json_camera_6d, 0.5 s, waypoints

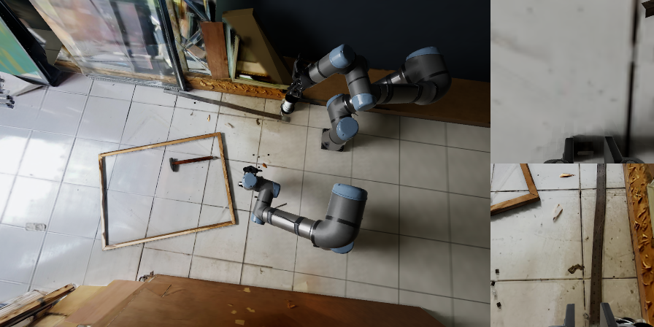R 214 -350 1038, -44 10 89, 16 -97 19, 22. L 23 142 1354, 0 20 98, 99 11 -3, 26. Camera 1368, 0 -20 -98
{"right": {"position": [0.214, -0.350, 1.038], "rotation": [-0.883, -0.231, -0.409, 0.164, -0.967, 0.193], "gripper": 0.022}, "left": {"position": [0.023, 0.142, 1.354], "rotation": [0.112, -0.974, 0.198, 0.994, 0.109, -0.027], "gripper": 0.026}}

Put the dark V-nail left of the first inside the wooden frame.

{"right": {"position": [0.214, -0.350, 1.038], "rotation": [-0.883, -0.231, -0.409, 0.164, -0.967, 0.193], "gripper": 0.022}, "left": {"position": [0.021, 0.142, 1.351], "rotation": [0.109, -0.974, 0.197, 0.994, 0.107, -0.021], "gripper": 0.026}}
